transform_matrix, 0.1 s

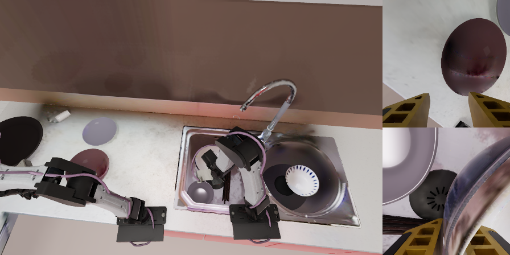R 214 -96 87, 23 3 -97, 96 17 23, 12. L 102 559 370, 40 -9 -91, 69 -63 36, 40. Camera -169 27 1145, 54 -1 -84, -2 -100 -1
right matrix: -0.173 0.958 0.231 0.214 0.985 0.171 0.027 -0.096 -0.014 0.232 -0.973 0.087; gripper: 0.012
left matrix: 0.611 0.686 0.396 0.102 0.769 -0.633 -0.089 0.559 0.190 0.359 -0.914 0.370; gripper: 0.040

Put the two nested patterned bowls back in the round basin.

right matrix: -0.170 0.955 0.245 0.216 0.985 0.169 0.026 -0.097 -0.017 0.246 -0.969 0.111; gripper: 0.000
left matrix: 0.611 0.685 0.396 0.102 0.768 -0.634 -0.088 0.559 0.191 0.358 -0.914 0.370
